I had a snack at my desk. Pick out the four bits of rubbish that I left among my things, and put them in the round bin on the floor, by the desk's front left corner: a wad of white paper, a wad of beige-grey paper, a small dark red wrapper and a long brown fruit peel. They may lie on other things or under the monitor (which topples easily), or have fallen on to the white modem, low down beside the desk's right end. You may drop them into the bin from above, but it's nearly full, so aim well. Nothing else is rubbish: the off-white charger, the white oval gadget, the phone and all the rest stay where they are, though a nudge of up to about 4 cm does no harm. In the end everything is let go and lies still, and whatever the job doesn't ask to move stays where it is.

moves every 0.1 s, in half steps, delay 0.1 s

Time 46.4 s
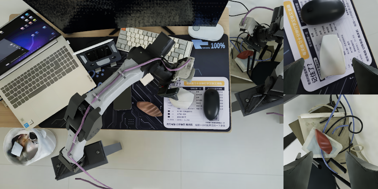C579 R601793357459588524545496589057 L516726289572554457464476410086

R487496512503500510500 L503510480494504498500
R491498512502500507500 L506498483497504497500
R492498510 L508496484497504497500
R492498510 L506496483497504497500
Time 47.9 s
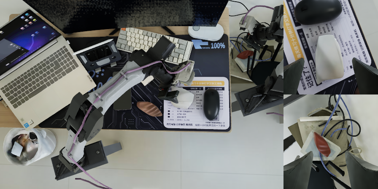C579 R600793359456586525545496589057 L516729287572553455463475411086

R497500503 L501496498
R497500501 L501496498
R497498503 L501494498
R497498503 L501494498
R497498503 L501494498
R497498503 L501494498
R497498503 L500494500
R497498503 L502494501
R497498503 L502494501
R495512509501492503500 L502494501
R493526514501484503500 L502494501
R483546517500478500500 L502494501
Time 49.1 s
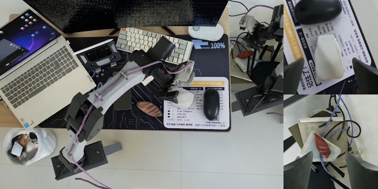C579 R599794359455586525544497590057 L516729287572553455462474411086

R477556517496472499500 L502494501
R473562509492472493500 L502494501
R478562507490474486500 L502494501
R491554497489478477500 L502494501
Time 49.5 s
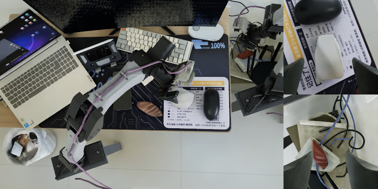C579 R595803362452587515532501595057 L516729287572553455462474411086

R505548491490482471500 L502494501
R517542487488486468500 L502494501
R524538487489486466500 L500494500
R529532485490486464500 L500494500
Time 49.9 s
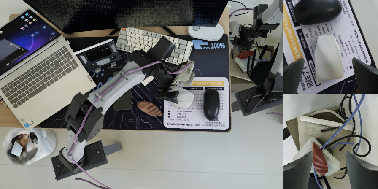C579 R593811361461592504523505597057 L516729286572553454462474411086

R531528484488486464500 L500494500
R532526482487484465500 L500494500
R532524482486482467500 L500494500
R530520483487482472500 L499494502
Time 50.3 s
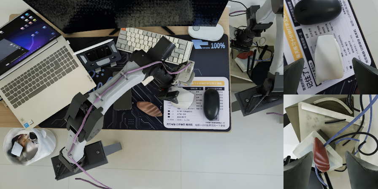C579 R595815358474596494517510598057 L516729286572553454462474411086

R530516483488480474500 L499496502
R526512486489480479500 L502494501
R524510486488480481500 L499496502
R521508489489482483500 L500494500
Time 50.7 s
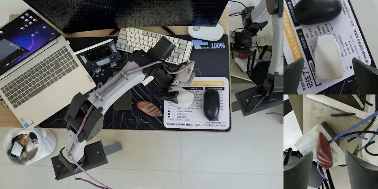C579 R597817355484598484511517598057 L516729286572553454462474411086

R521508491491482484500 L500496500
R518506492492484486500 L500494500
R518506492493484489500 L499494502
R516504491495486492500 L499496502
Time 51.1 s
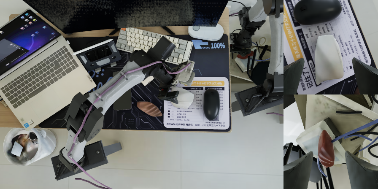C579 R598818353490597478506523597057 L516729286572553454462474411086

R516504491495488492500 L502494501
R514502492496490492500 L500494500
R512502496498492493500 L500494500
R512502496498492493500 L499496502
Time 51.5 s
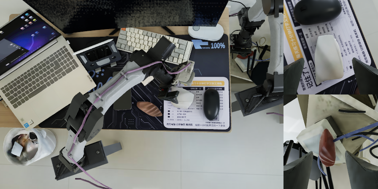C579 R598818353492597476503524597057 L516729286572553454462474411086

R512502496498494493500 L499494502
R510502495498494495500 L500494500
R510502495498494495500 L500494500
R510502495498494495500 L499494502
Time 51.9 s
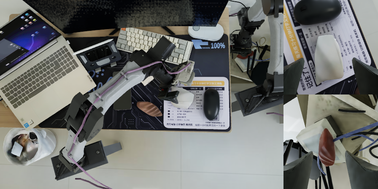C579 R599818353493597476503525597057 L516729286572553454462474411086

R510502495500494496500 L499494502
R510502495500494496500 L502496501
R511502493498494495500 L500496500
R510502495498494495500 L499494502
R510502495500494496500 L499496502
R510502495500494496500 L500494500
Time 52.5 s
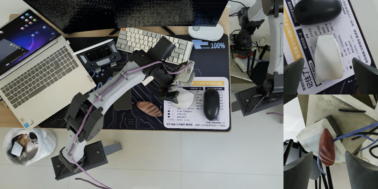C579 R599818353493597475503525597057 L516729286572553454462474411086

R511502493500494496500 L499494502
R511502493500496496500 L499494502
R511502493500496496500 L499494502
R511502493500496496500 L500494500
R511502493500496494500 L502494501
R511502493500496496500 L499496502
R509502493498496495500 L499496502
R509502493500496496500 L499496502
R508502495500496496500 L499494502
R507502492500496496500 L500496500
R507502492 L501496503
R507502492 L500496500
R509512488 L501512496
R510520484 L502530490501496498500
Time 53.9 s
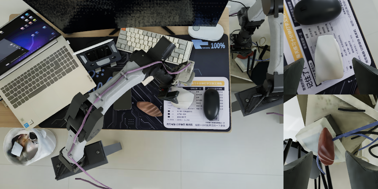C579 R599818353494597476502524597057 L516729287572553455462475411086

R509526480497496497500 L496550482
R508526479 L488556474493496506500
R507522486 L489548479495498507500
R507520492 L490540486
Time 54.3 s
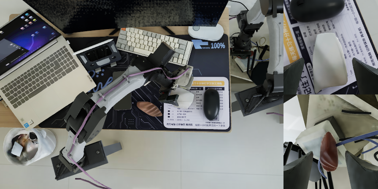C579 R599822350495597474502526597057 L516737284573552456462476410086

R508518496 L491536490
R507518498 L491534490
R506516500 L492526493
R508514503 L493520495
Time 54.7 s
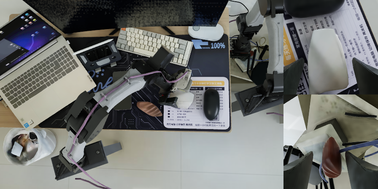C579 R600825349495596474501526597057 L516741283573551456462477410086

R507510505 L493518495
R506506507 L493518495
R505502508 L493518495
R507502509 L493518495498498506500
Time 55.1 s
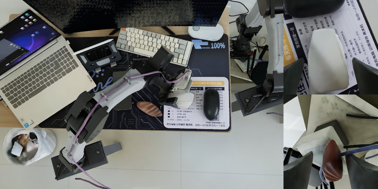C579 R600826348495596474501526597057 L516741283574551456462477410086

R505502508 L493516495498498506500
R505502508 L493516495498498506500
R505502508 L493516495498498506500
R505502508 L493516495498498506500
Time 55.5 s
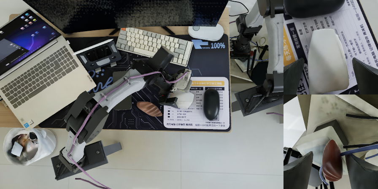C579 R600826348495596474501526597057 L516741283574551456462477410086

R505502508 L493516495498498506500
R506502507 L493516495497498508500
R505502504 L493516495497498508500
L493516495497498508500
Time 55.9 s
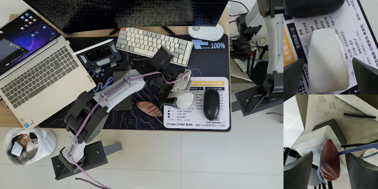C579 R600826349496597475501525597057 L516741283574551456462478410086

L493516495497498508500
L493516495497498508500
L493516495497498508500
L493516495498498506500
L493514495498498506500
L493514495498498506500
L493514495497498508500
L493514495497498508500
L494514498498498506500
L494514498498498506500
L494514498498498506500
L494514498498498506500
L494514498498498506500
R500500500500500500495 L493514495498498506495
R500500500500500500495 L493514495498498506495
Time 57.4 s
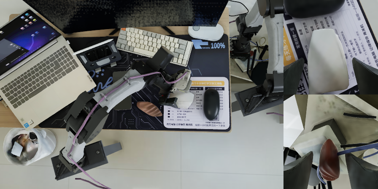C579 R600827349496597475500525597056 L516741283574551456462478410085

R500500500500500500492 L492514497498498506492
R500500500500500500492 L494514498498498506492
R500500500500500500492 L494514498498498506492
R500500500500500500492 L494512498498498506492
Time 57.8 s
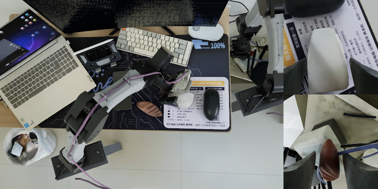C579 R600827349496597475500525597045 L516741283574551456462477410075

R500500500500500500492 L495512496498498506492
R500500500500500500492 L496512499499500504492
R500500500500500500492 L496512499499500504492
R501500498500500500492 L496510499499500502492
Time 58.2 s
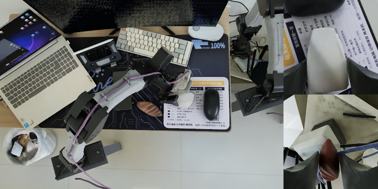C579 R600827350496597475500525597034 L516741283574552456463477410063

R500498496498500499492 L498510499499500502492
R500498494498500499492 L496510499499500502492
R501498492498502499492 L496508499499500502492
R501498492498502499495 L496508499499500502492
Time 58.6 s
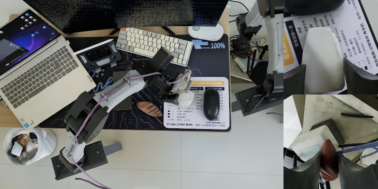C579 R600827350496597476500524597028 L516742283573552456463476410052

R501498492496502499495 L498508499499500502492
R501498492496502499506 L498506499499500502492
R501498492 L498506499499500502492
R501498492 L497506501500500500492
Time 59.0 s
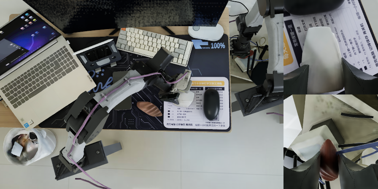C579 R600827350496597476500524597028 L515742283573552456464475410045

R501498492 L499506502500502500495
R501498492 L497506501500502500506
R501498492 L499506502
R501498492 L501506503
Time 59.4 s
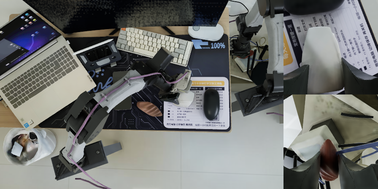C579 R600827350496597476500524597028 L515742283573552456464475410045

R503498492 L499506502
R502500494 L499506502
R502500494 L499506502
R500500494 L499506502
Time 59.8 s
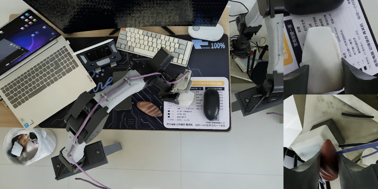C579 R600827350496597476500524597028 L515742283573552456464475410044

R500500494 L499506502
R500500494 L501506503
R502500494 L501506503
R502500494 L501506503
R502500494 L501506503
R500500494 L501506503
R500500494 L501506503
R500500494 L501504503
R500500494 L501504503
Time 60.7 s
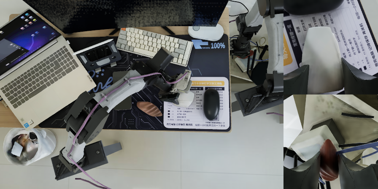C579 R600827350496597475500525597028 L515742282573552456463475410044

R500500494 L500504504
R500500494 L500504504
R502500494 L500504504
R502500494 L500504504
R500500496 L500504504
R500500496 L500504504
R500500496 L500504504
R502500494 L500504504
R502500494 L500504504
R500500496 L500504504
R499490497 L499482504
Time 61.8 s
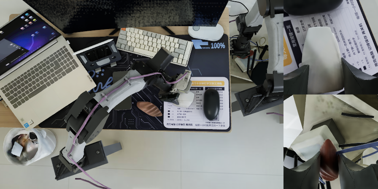C579 R600827350496597476501525597028 L515742282573552455463475411044

R497482501 L499460504
R497468508 L498430506502498501500
R496454516 L500404511503496497500
R490448526508506507500 L474390514501488498500
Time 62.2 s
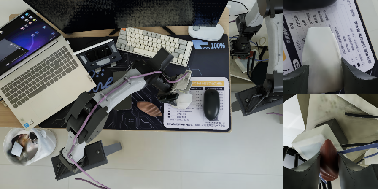C579 R600825348496596472501528596028 L513741281569554453465469412044

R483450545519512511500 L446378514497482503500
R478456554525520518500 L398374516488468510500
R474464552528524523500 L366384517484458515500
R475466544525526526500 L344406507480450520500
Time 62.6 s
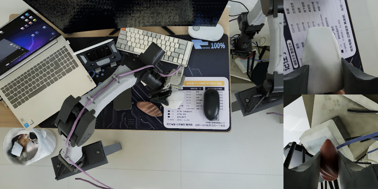C579 R599821348492597476507525597028 L501730281568558455476459412044

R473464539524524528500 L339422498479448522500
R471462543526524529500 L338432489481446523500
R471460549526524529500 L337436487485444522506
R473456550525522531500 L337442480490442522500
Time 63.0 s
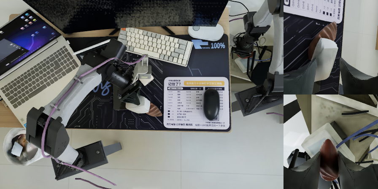C579 R598818349480597485518519597028 L473721280569563465509444417040

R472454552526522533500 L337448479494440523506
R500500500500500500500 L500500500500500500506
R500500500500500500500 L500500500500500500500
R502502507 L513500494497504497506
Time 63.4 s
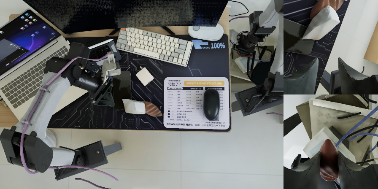C579 R597816349472596491526517595028 L455718279568569474530441425035

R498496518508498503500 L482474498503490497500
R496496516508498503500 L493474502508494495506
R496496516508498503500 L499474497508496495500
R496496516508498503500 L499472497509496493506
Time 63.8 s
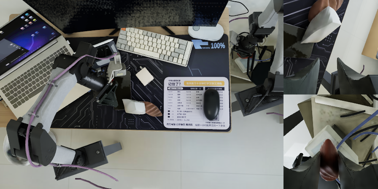C579 R597817349473596490526518595028 L455720279567569471530439427030

R496496516506498502500 L499472497508496495500
R496496516506498502500 L499474497508496495506
R496496516508498503500 L501472498508496495500
R498496518508498503500 L501472498508496495506
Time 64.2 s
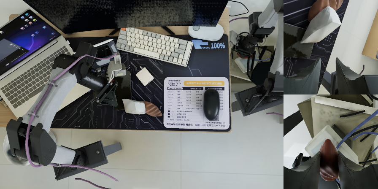C579 R597817349473596490526518595028 L455720279567569471530439427026

R496496516508498503500 L501472498508496495500
R496496516508498503500 L501472498508496495506
R496496516506498502500 L501472498509496493500
R496496516506498502500 L501476498507496494506
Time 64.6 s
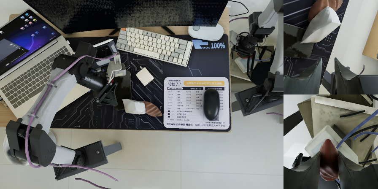C579 R597817349473596490526518595028 L455719279567569472530440426021

R496496516508498503500 L501486498502496494500
R498496518508498503500 L501494498500496496506
R496496516508498503500 L501494498
R496496516508498503500 L501494496500496496506
